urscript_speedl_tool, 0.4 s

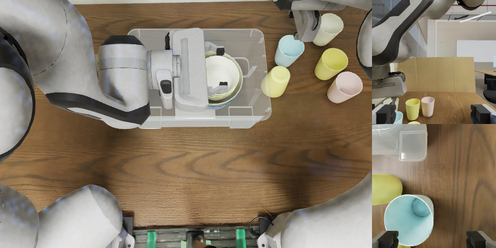R 326 760 562, 1 99 -12, -3 12 99, 68. L 89 635 350, 100 1 4, 4 0 -100, 77. Camera 891, 1 95 32, 100 -1 0

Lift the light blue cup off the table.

speedl(in_tool([0.003, -0.002, 0.040, 0.01, 0.00, 0.00]), a=5) # right
rq_move(151) # right
speedl(in_tool([0.000, 0.000, 0.000, 0.00, 0.00, 0.00]), a=5) # left
rq_move(0) # left
